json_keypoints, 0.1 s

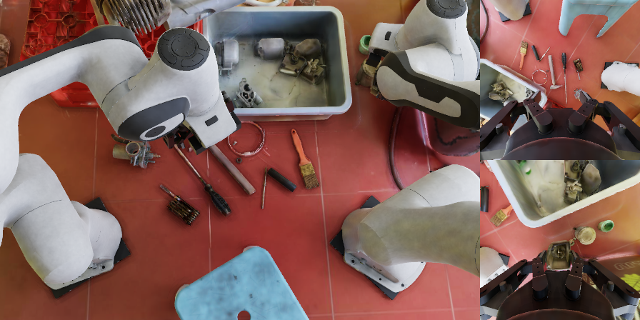R 348 -375 164, 0 0 -100, 93 -37 0, 51. L 176 65 305, 0 -1 -100, -54 84 -1, 85. Camera -138 11 1185, 28 -3 -96, -1 -100 2
{"right": {"points": [347.5, -374.7, 284.0, 314.7, -361.8, 164.0, 380.5, -387.8, 164.0]}, "left": {"points": [176.3, 66.9, 425.1, 147.3, 109.6, 304.7, 204.1, 21.4, 305.5]}}

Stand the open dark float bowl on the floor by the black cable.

{"right": {"points": [340.4, -386.3, 210.8, 325.3, -383.5, 90.8, 355.8, -388.7, 90.8]}}
